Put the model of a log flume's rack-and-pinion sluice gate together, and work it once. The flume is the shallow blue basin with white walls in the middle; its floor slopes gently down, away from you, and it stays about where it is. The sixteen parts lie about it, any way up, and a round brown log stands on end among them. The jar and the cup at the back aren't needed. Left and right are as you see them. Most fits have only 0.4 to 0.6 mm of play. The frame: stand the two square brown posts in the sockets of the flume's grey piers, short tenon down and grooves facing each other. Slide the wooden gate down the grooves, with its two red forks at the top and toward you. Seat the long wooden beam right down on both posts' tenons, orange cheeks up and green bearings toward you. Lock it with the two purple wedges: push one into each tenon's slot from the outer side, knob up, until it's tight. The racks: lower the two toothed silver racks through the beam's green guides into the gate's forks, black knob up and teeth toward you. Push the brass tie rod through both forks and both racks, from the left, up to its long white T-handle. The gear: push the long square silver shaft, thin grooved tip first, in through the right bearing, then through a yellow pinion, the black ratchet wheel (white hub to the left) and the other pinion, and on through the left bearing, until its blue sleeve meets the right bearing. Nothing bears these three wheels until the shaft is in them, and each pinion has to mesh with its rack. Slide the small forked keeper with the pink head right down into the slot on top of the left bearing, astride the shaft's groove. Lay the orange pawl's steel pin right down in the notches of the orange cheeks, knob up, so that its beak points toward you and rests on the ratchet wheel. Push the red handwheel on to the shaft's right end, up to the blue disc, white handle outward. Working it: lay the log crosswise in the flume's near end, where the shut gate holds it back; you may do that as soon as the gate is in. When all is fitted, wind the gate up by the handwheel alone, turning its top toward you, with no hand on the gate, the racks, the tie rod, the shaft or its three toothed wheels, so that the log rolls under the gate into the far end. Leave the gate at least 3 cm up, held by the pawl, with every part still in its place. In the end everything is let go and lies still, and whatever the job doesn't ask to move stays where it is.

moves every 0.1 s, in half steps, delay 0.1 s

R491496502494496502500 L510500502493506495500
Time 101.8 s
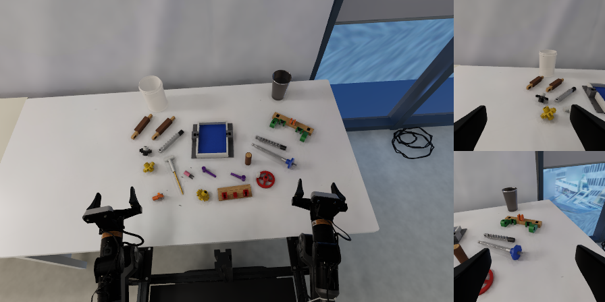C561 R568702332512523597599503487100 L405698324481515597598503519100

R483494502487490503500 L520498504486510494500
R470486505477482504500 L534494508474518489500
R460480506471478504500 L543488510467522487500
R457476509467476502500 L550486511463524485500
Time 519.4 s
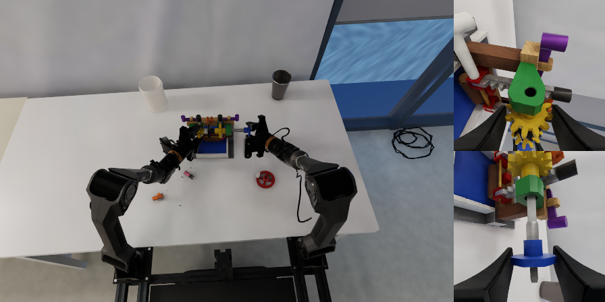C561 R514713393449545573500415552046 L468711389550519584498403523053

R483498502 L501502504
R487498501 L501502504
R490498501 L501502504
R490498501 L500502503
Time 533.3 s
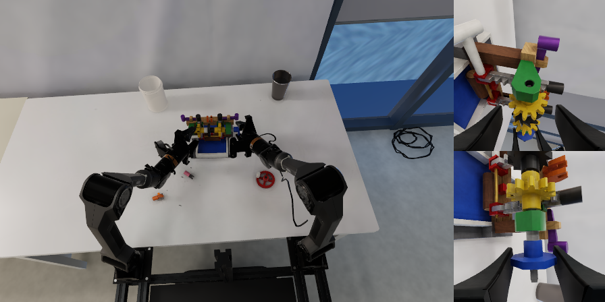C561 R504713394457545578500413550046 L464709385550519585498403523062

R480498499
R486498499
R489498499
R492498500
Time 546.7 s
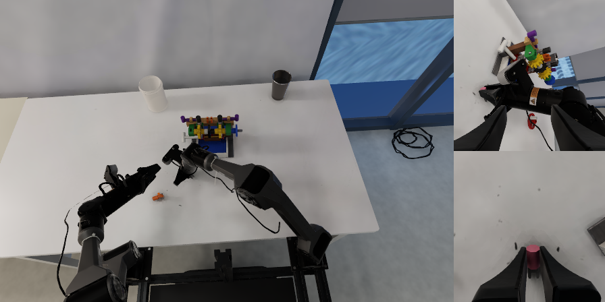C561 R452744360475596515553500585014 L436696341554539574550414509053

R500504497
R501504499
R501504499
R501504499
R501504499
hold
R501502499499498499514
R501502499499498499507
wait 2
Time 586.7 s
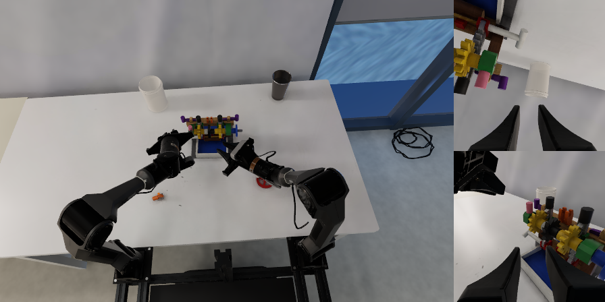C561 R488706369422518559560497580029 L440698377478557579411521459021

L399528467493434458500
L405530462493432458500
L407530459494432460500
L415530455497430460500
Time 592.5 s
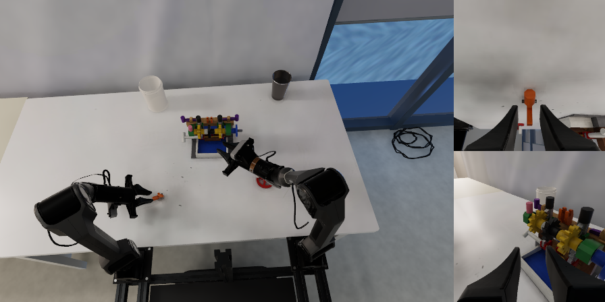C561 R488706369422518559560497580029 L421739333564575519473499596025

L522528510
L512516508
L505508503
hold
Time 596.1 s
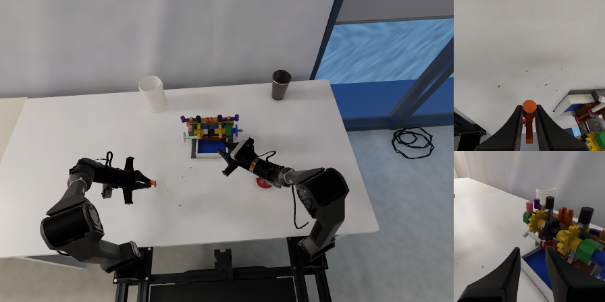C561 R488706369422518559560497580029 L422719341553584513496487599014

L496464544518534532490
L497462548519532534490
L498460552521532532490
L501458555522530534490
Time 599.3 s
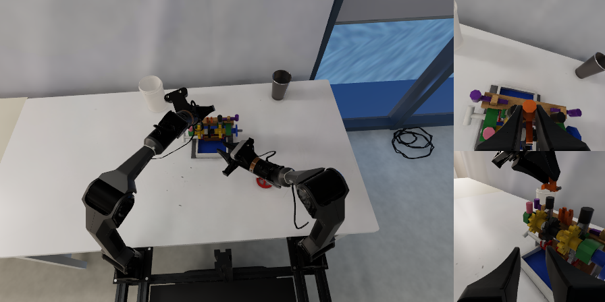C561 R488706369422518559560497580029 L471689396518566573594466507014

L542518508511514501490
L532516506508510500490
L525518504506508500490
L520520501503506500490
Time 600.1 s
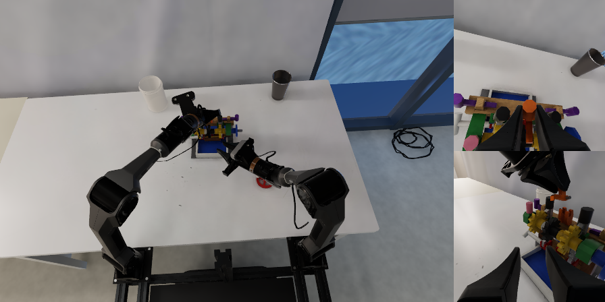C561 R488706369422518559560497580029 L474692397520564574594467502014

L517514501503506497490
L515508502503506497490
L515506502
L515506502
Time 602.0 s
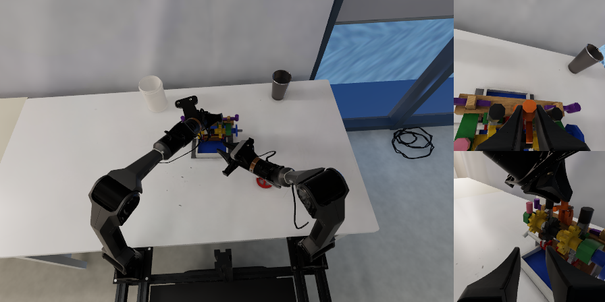C561 R488706369422518559560497580029 L477696397523562575594466498014

L489506497
L490506498500498503490
L492508497
L492508497497498505490
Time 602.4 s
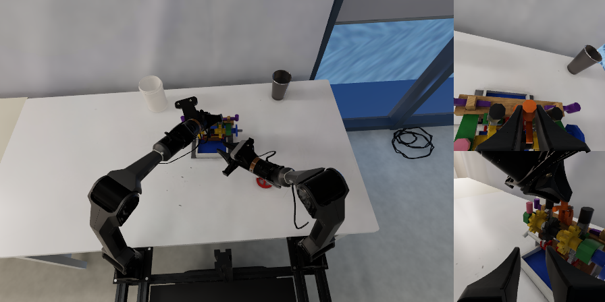C561 R488706369422518559560497580029 L477696397524560576594466497014

L493508498497498505490
L493508498498498507490
L493508498497496508490
L493508498497496508490
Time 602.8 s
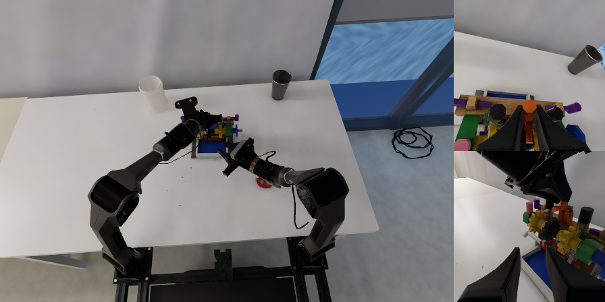C561 R488706369422518559560497580029 L477696397523560576595468497014

L493508498497496508490
L493508498497496508490
L494508500498496507490
L496506498497498505490
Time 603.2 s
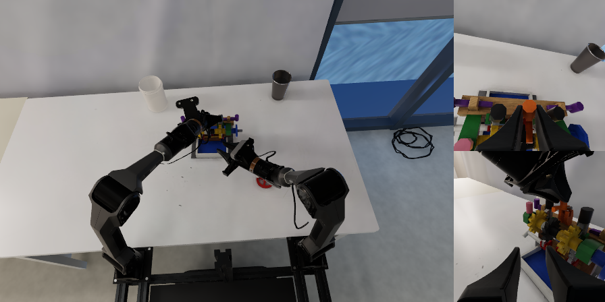C561 R488706369422518559560497580029 L476696397521561576596471498014

L497506500498498504490
L499504499500498506490
hold
L501504499500500506490
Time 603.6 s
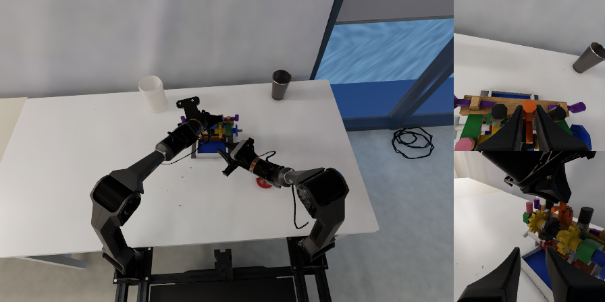C561 R488706369422518559560497580029 L476697397519562576596473498014

hold
L500504500498500507490
L500504500498500507490
L500502500500500506490
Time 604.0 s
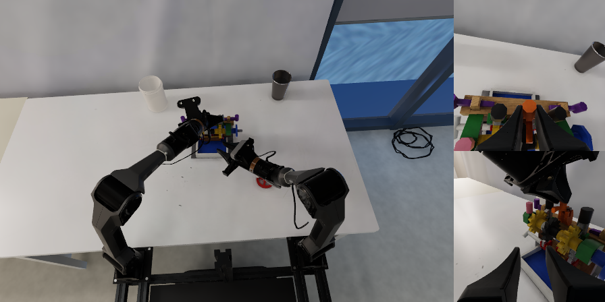C561 R488706369422518559560497580029 L476697397517562576597474499014

L501502499500500506490
L501502499500500506490
L500502500500500506490
L500502500500500506490
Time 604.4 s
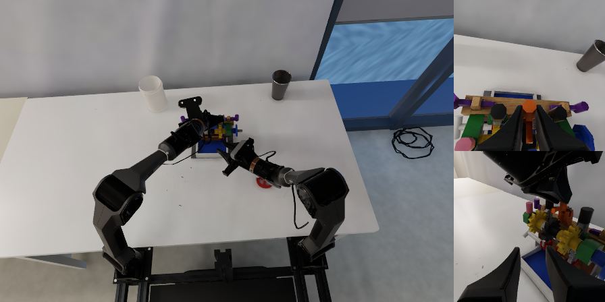C561 R488706369422518559560497580029 L477697397516563576597477499014

hold
L500502500500500506490
L500502500500500506490
L500502500501500507490
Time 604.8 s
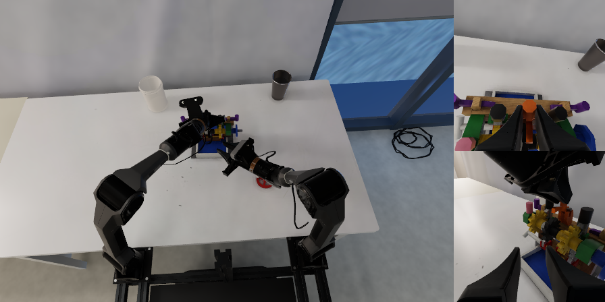C561 R488706369422518559560497580029 L477697397514563576598479499014

L501502499501500507490
L501504499500500508490
L500504500500500508490
L501504499498500510490
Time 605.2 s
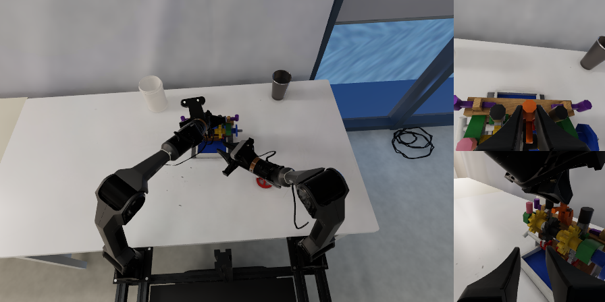C561 R488706369422518559560497580029 L477697397512563576599483498014

L501504499499500511490
L501504499499498511490
L501506499499498511490
L501506499498498510490
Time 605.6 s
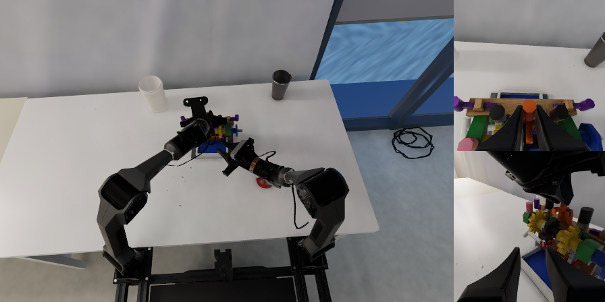C561 R488706369422518559560497580029 L477697397508564577599489498014

L501506499498498510490
L501506499498498510490
L501504499499500511490
L501502499499500511490
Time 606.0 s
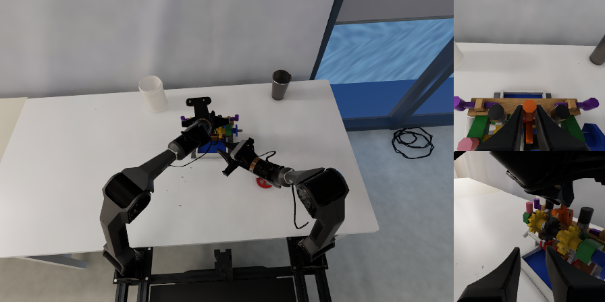C561 R488706369422518559560497580029 L478698397504565576600494499014

L501500499499500511490
L501504501500500508490
L503508503
L503508503
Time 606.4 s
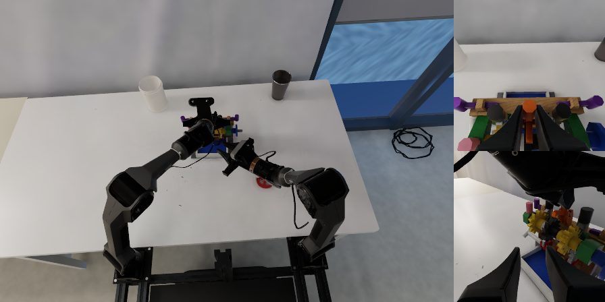C561 R488706369422518559560497580029 L478699397501565576600500499014

hold
hold
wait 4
L501502501500498500514
L501502501500498500510
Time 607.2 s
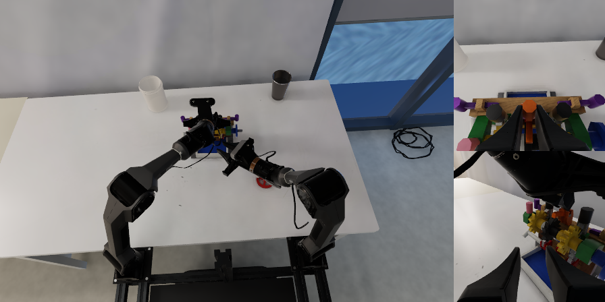C561 R488706369422518559560497580029 L478699397500565576600501499015

L501502501500500500507
L503486503
L503482503
L504484502
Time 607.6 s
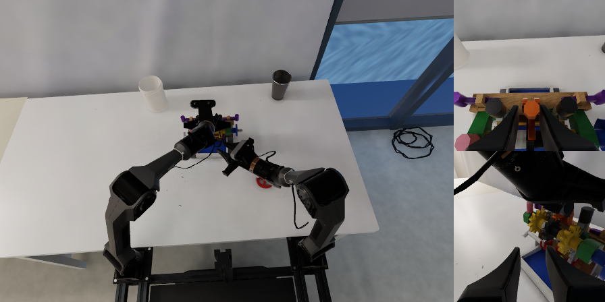C561 R488706369422518559560497580029 L478702396498567574600503500024

L504472486
L502458469
L501446459
L499444453
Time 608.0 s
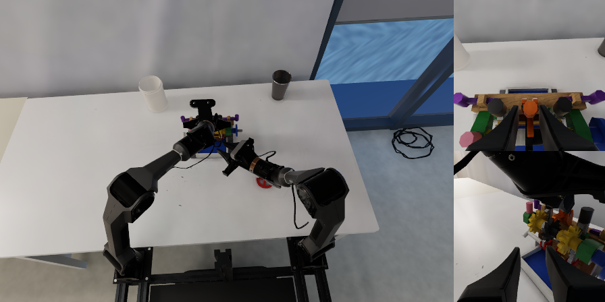C561 R488706369422518559560497580029 L478698395499566575600502499024

L501444443499502496500
L507444435496502493500
L509446435495504491500
L515450433494506487500
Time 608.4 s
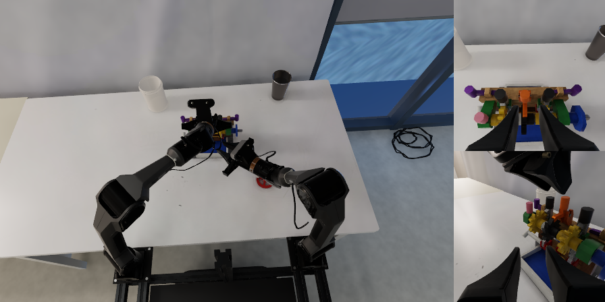C561 R488706369422518559560497580029 L480689387503565576600498498024

L520454429493508483500
L526456424491510478500
L518470442494508484500
L519472440493508483500
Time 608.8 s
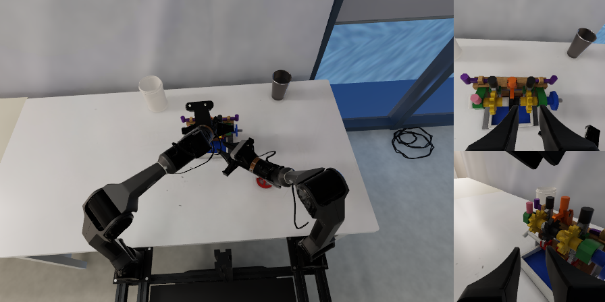C561 R488706369422518559560497580029 L484680376513566574599487495024

L519470435491510481500
L526462424490512477500
L520470442493510483500
L525474441494512481500
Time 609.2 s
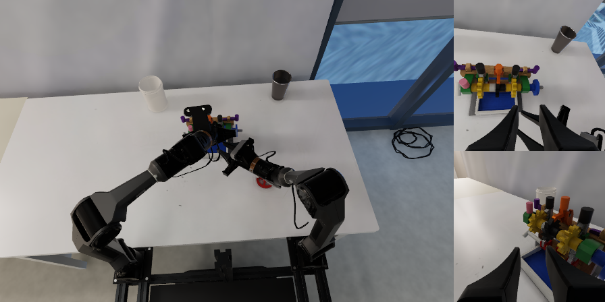C561 R488706369422518559560497580029 L488675366524567570596475491024

L531476435493516480500
L538474431493518477500
L547466429492522473500
L551464428493522471500
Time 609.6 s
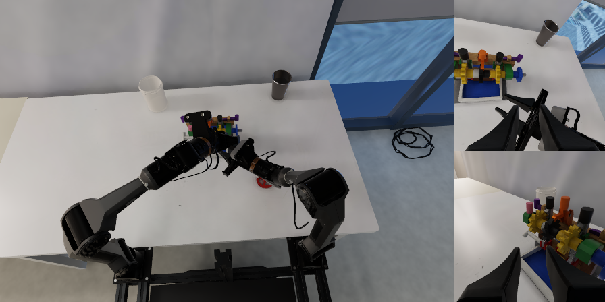C561 R488706369422518559560497580029 L494670356538566564591462485024

L546468435495522473500
L548466433496522471510
L549464432495524470510
L545464439495520473506
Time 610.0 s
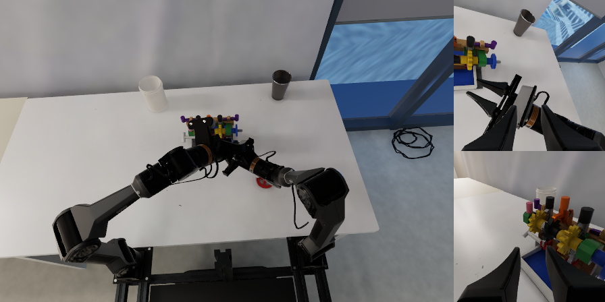C561 R488706369422518559560497580029 L500666347553562558584450478031

L543460437495520470508
L544456435496522469507
L537460443498520470500
L539454441496520469508
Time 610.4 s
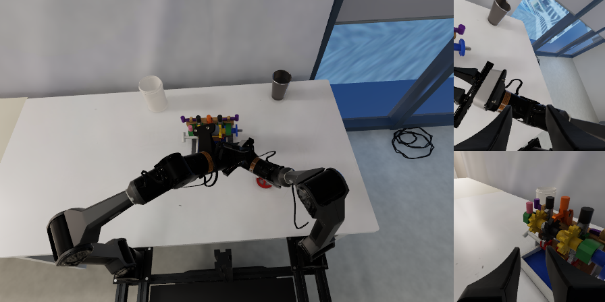C561 R488706369422518559560497580029 L508661337567555549572437472040

L538448440496518466508
L530454447498516470500
R501476501 L529444442496516466508
R503454503499502499500 L531434438494516460508
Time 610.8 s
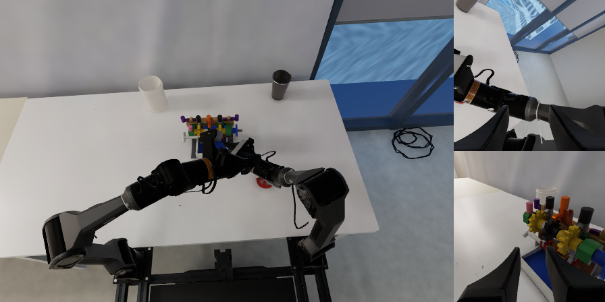C561 R488706369422518559560497580029 L513655328580544541558425468049

R524462518495512488500 L528424435493514453511
R545482532491522478500 L522418438493512450508
R541500528493520480500 L512440460495508464500
R552514529490524477500 L505438466495506464508
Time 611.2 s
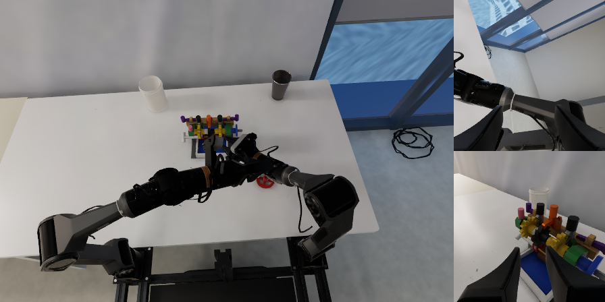C561 R492702373428526564565494576029 L519643318591524533534412469062

R562518531489528475500 L502434466492504461507
R577524533483534472500 L498426467489500454511
R583528530482534471500 L490420474486496451508
R585532518476534470500 L480428486482490452511
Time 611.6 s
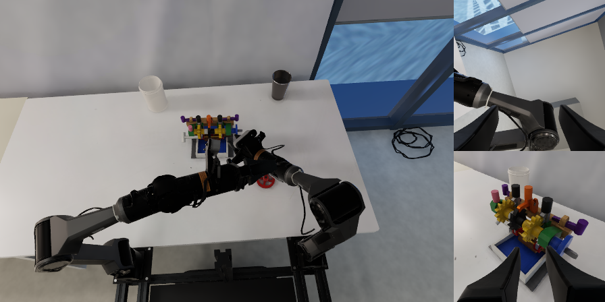C561 R501706377441539571574491567029 L520635313595509531518406472074

R586534509475532472500 L472434496480486453508
R585536497472530471506 L464448508477480459510
R583538488470528473506 L458458522475474463507
R578538473466524474500 L450480534472470469500
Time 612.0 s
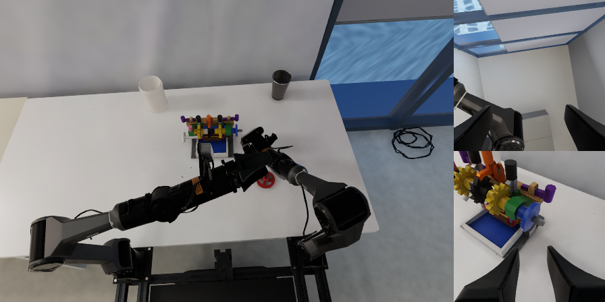C561 R515713377463559571583487554034 L516625312591487539492401486089

R574536466463522477500 L448494541472468474500
R568534453460520479500 L445514544471466480500
R563532444457516482500 L445528546470466484500
R554530431454512485500 L443546548468464491500
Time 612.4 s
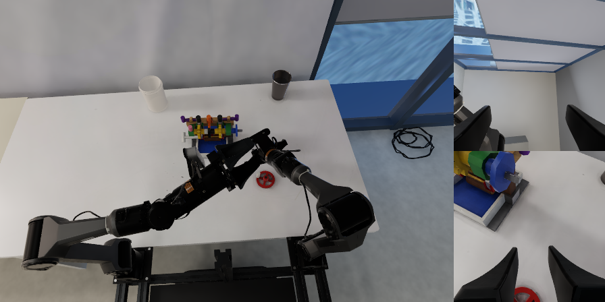C561 R525719372477575562587487547035 L509625318582483554481402499089

R547528426454510485500 L443556548466464495500
R529518445468506491500 L458542532477476499500
R523514445471504494500 L460548530480476502500
R521514439468502497500 L459556529479476503500
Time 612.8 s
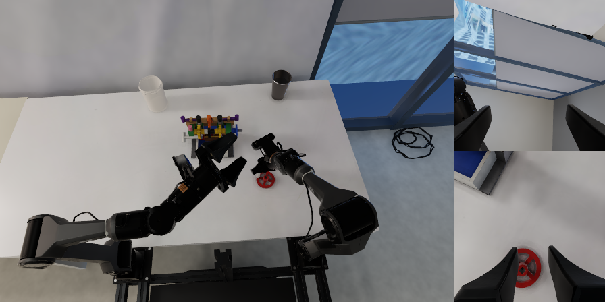C561 R531723362486588545589491545035 L502632325571491570476404512089

R517510444470502497500 L463554525481478503500
R511520450472500498500 L460562525480476504500
R505528455475500499500 L457566524478476506500
R504530462477500499500 L459566523478476506500
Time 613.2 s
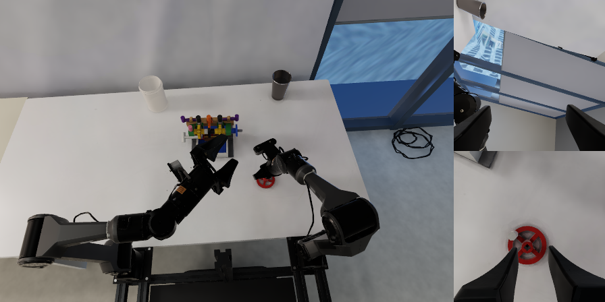C561 R533726354488594531589497545035 L496641329561500579475405519089

R504536472483500499500 L459570526478476506500
R504538480487500498500 L457574527480474504500
R502536487492500497500 L457576527481474506500
R502524493 L458580532484472503500
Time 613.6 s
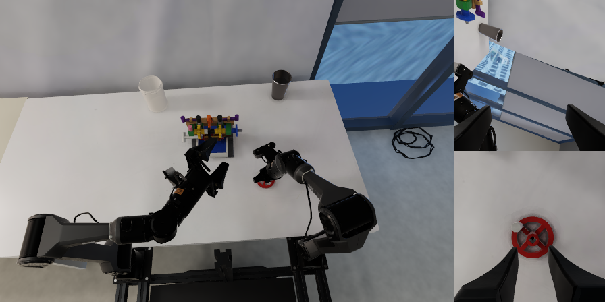C561 R533731351488596524589500545035 L489653333548512587473408528089

R503514495 L461584537486472502500
R503510495 L462586542486472502500
R503508492 L474562531491480502500
R503508492 L473560532493480501500
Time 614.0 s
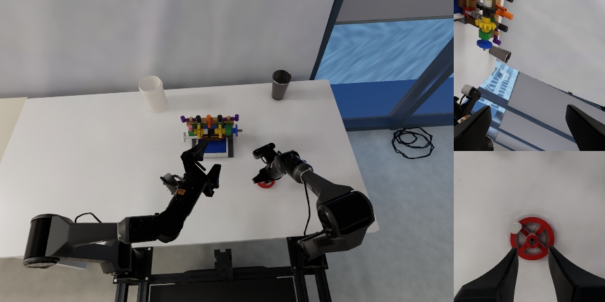C561 R533732351488596524589500545035 L484663338537518591469410530089

R503508492 L469564538494478500500
R502506493 L463572543494476500500
R502504496 L471556534497482500500
L478546536497486500500
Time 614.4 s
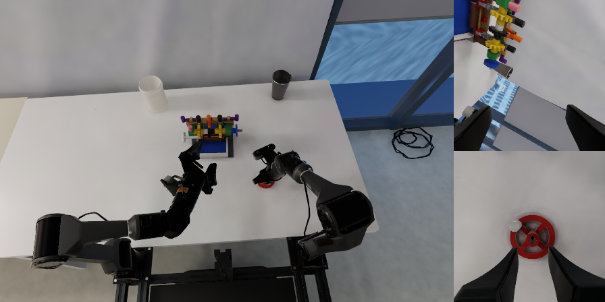C561 R533732351488597523589500545035 L478674344525522594464412530089

L484538539499488501500
L488536540499490501500
L492534534
L496530525499498501500
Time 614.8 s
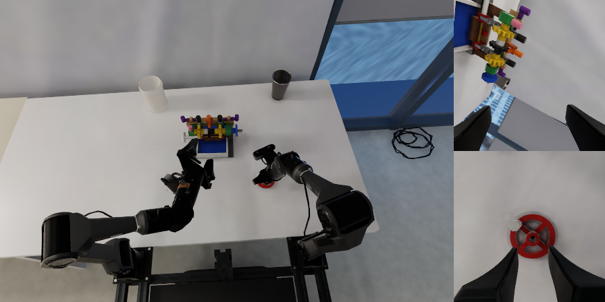C561 R533733351488597523589500545035 L476678349519522596460413528089

L499526520
L502522517
L502518517
L503518519
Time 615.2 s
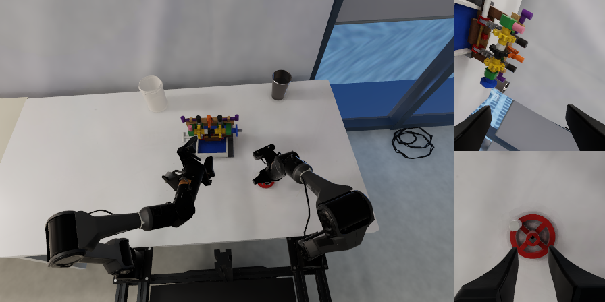C561 R533733351488597523589500545035 L475680353518522596459413528089

L503516519
L505514517498500504500
L504510510
L505506506
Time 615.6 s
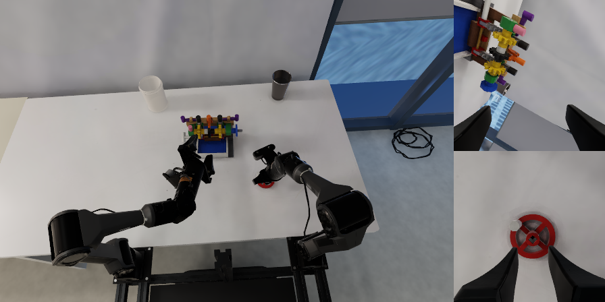C561 R533733351488597523589500545035 L475682355517523596460413528089

L505504503
L505504503
L504504502
L504502502
L503502503
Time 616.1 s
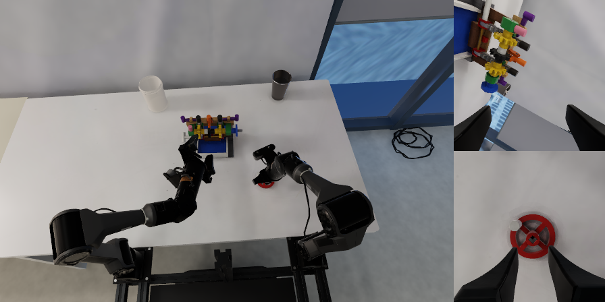C561 R533733351488597523589500545035 L475683356517523596460413528089

hold
hold
hold
hold
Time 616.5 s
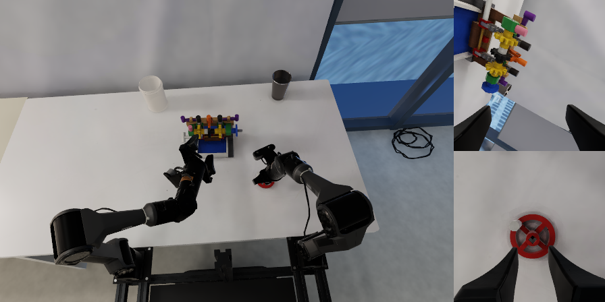C561 R533733351488597523589500545035 L475683356517524596460413529089

hold
R498516504
R500534508
R495546512
R492548518
R491540516
